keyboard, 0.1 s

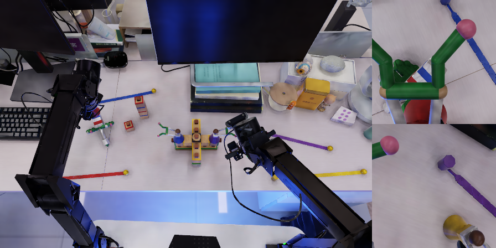R 181 814 319, 5 86 51, 88 -28 38, 54. L -341 749 418, -34 90 28, 37 -14 92, 23. Camera 945, -2 90 43, 100 3 0

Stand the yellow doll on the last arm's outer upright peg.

R> d22 f6 w5 k5 q5 j1 x2 L> d26 r2 w4 e6 x13
